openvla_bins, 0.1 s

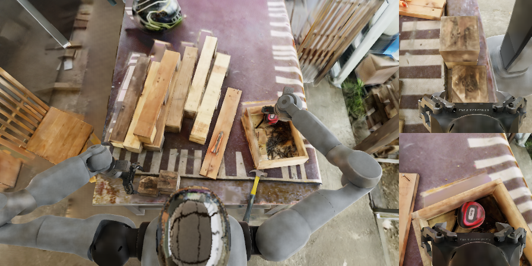R 377 -93 1319, 9 6 99, 96 25 -10, 98. L -265 229 1203, 40 44 81, -13 90 -42, 100. Camera 1282, 1 -43 -90

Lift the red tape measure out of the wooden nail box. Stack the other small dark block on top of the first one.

129 128 140 128 128 128 246 131 131 135 128 128 128 251
